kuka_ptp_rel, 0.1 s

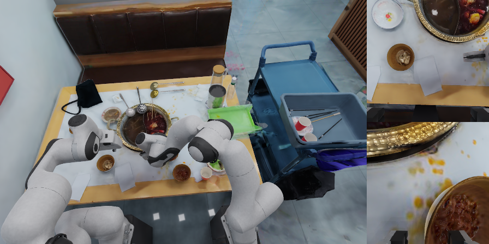R joints 28 45 21 -106 -40 130 113, 409 74 56, 4 -31 -95, 13 -94 32, 36. L joints 0 -38 0 -159 -1 121 44, 327 329 356, 0 -2 -100, 2 -100 2, 78. Camera -124 -48 1258, 54 -3 -84, -8 -100 -2

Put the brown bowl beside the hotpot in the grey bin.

R: PTP_REL {A1 0.09, A2 0.01, A3 -0.09, A4 0.01, A5 0.06, A6 0.03, A7 -0.02}
R: GRIP(37.8)
